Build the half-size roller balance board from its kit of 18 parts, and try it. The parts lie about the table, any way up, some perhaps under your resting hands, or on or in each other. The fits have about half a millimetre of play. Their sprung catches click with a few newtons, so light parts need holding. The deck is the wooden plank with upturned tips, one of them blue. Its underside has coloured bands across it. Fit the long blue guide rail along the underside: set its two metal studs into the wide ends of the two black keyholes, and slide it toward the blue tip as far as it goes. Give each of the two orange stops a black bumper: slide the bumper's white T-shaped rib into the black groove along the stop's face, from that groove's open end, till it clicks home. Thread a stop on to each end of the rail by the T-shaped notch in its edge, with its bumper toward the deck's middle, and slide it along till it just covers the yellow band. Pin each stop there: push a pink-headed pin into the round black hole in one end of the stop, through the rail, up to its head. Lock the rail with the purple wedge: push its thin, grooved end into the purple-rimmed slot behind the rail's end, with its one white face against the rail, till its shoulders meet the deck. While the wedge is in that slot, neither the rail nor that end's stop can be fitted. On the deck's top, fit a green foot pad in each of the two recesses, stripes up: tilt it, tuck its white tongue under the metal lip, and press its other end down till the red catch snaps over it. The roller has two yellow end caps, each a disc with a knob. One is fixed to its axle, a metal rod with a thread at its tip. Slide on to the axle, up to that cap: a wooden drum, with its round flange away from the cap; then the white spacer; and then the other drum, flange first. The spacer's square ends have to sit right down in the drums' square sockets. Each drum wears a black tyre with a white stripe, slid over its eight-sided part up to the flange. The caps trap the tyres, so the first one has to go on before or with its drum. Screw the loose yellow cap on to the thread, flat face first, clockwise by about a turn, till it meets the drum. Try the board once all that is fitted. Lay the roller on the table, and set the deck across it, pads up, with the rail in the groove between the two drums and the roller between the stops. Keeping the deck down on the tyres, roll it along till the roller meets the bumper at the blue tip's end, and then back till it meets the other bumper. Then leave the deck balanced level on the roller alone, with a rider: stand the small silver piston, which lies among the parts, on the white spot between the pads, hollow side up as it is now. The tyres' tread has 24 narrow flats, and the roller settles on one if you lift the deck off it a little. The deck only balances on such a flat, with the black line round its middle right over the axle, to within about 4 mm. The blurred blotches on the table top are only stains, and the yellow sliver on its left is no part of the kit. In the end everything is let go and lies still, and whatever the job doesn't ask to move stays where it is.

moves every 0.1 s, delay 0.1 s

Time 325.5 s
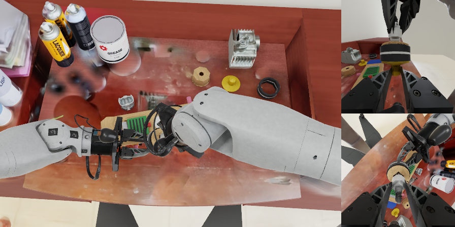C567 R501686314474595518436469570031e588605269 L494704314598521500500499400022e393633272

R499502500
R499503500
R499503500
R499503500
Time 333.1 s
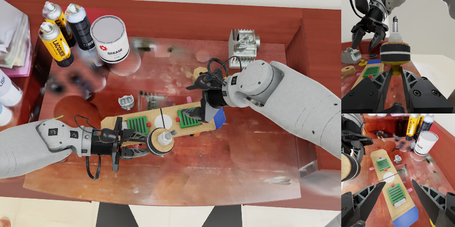C567 R513700349438575524532496595072e584607274 L494704314598521500500499400022e393633272

R522553565499534505500e483534531
R532558558499534503500e483536528
R535556545499530501500e485534523
R532547529498523499500e488529517
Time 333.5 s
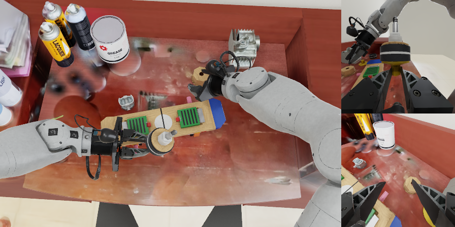C567 R526722378454570555577501563072e578620285 L494704314598521500500499400022e393633272

R520531515499513499500e492518510
R507514505500505499500e496508504
R501505500
R499502499
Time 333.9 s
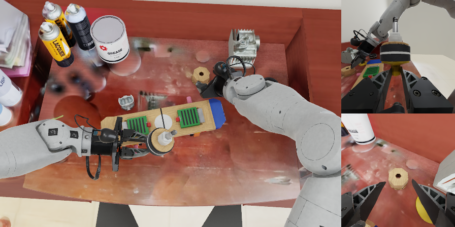C567 R532729382462570560584500553072e576626289 L494704314598521500500499400022e393633272

R499502499
R499502499
R499502499
R500502499
hold
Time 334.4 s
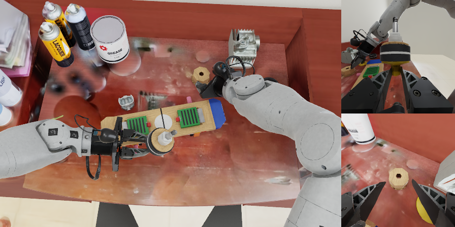C567 R531729381462571560584500554072e575626289 L494704314598521500500499400022e393633272

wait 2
R498505503
R496508507
R494509507
R496505504
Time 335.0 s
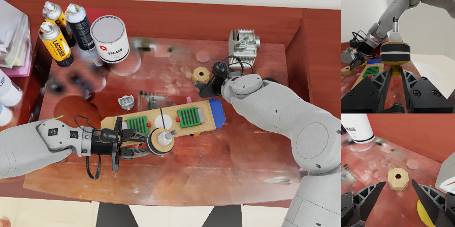C567 R531732384462571560585500553072e574628290 L494704314598521500500499400022e393633272

R496505504
R496506505
R495507505
R496506504e489504504
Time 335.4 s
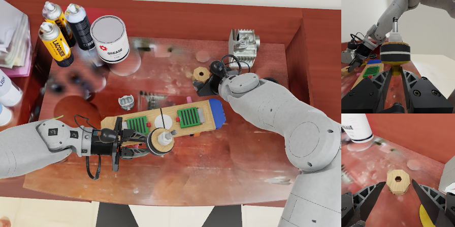C567 R530734385462571560585500553072e572631292 L494704314598521500500499400022e393633272

R496504504e489502504
R499504503
R499503503
R499502501500500500460
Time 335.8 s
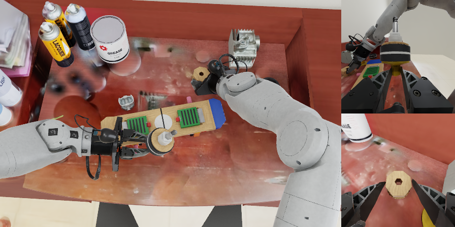C567 R528735387462571560585500553072e569632293 L494704314598521500500499400022e393633272

R499501500500500500460
R500500500500500500460
R500500499500500500460
R500500499500500500460
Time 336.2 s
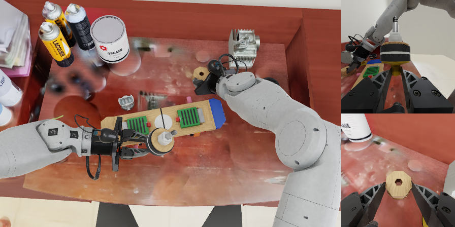C567 R528736387462571560585500553056e569633293 L494704314598521500500499400022e393633272

R500500500500500500460
R500495500
R499488500
R500483500
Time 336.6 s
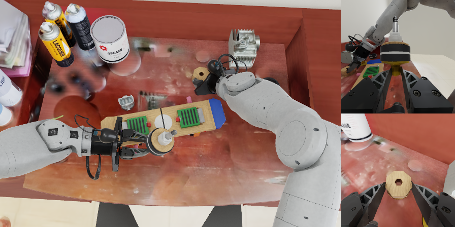C567 R528735387462571560584500554056e569632293 L494704314598521500500499400022e393633272

R501485501
R501492501e497492499
R501497500e496496500
hold
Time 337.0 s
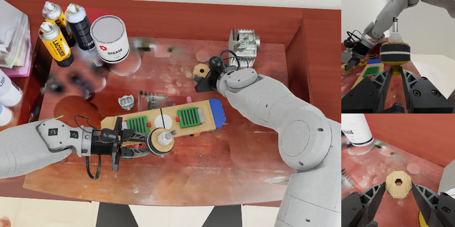C567 R528731387463571560585500553056e569628292 L494704314598521500500499400022e393633272

hold
R499498500
R499498500
hold
hold
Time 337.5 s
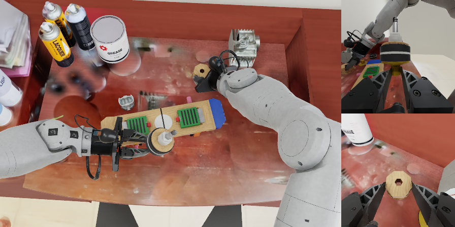C567 R528730387462571560585500553056e569628292 L494704314598521500500499400022e393633272

hold
R499495498500498501490e504497498
R498480491501494504490e514488493
R497460480502489508490e527478484
R492441466502483512490e538470474
